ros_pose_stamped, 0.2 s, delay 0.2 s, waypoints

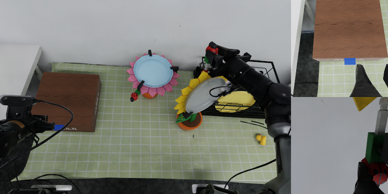R 403 -254 462, 87 45 -22, -46 89 0, 30. L 236 296 292, 57 0 -82, -4 -100 -3, 29. Camera 5 -2 893, 47 -7 -88, -1 -100 8
right_pose: {position: {x: 0.4033, y: -0.2536, z: 0.4616}, orientation: {x: -0.185, y: 0.757, z: 0.148, w: 0.609}}
right_gripper: {position: 0.0296}
left_pose: {position: {x: 0.2360, y: 0.2963, z: 0.2923}, orientation: {x: -0.955, y: 0.023, z: -0.296, w: 0.008}}
left_gripper: {position: 0.0288}

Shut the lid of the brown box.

right_pose: {position: {x: 0.4033, y: -0.2556, z: 0.4600}, orientation: {x: -0.183, y: 0.757, z: 0.145, w: 0.610}}
right_gripper: {position: 0.0165}
left_pose: {position: {x: 0.2364, y: 0.2983, z: 0.3014}, orientation: {x: -0.953, y: 0.025, z: -0.302, w: 0.012}}
left_gripper: {position: 0.0298}
